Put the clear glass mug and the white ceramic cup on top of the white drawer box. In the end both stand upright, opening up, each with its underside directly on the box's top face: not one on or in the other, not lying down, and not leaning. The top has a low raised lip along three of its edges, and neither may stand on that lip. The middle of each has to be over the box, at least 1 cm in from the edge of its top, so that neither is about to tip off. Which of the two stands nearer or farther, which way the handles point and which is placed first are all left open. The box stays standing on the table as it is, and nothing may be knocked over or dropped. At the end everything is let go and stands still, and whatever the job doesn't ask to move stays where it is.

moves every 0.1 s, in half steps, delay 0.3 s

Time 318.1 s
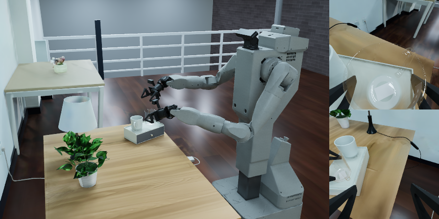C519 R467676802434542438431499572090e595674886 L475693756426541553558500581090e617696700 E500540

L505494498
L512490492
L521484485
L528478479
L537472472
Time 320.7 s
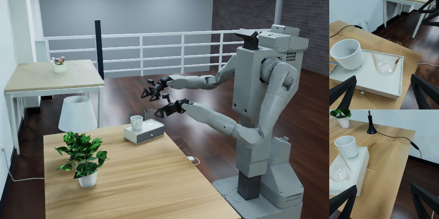C519 R467676801434542438431499572090e595674886 L492679743426541553558500582090e628699687 E500540

hold
hold
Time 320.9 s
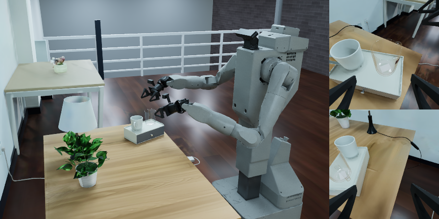C519 R467676801434542438431499572090e595674886 L492679743426541553558500582090e628699687 E500540

hold
hold
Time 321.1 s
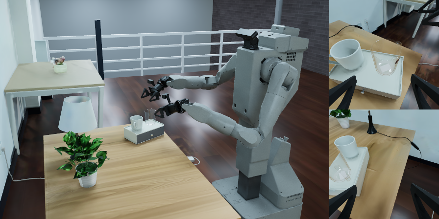C519 R467676801434542438431499572090e595674886 L492679743426541553558500582090e628699687 E500540

done
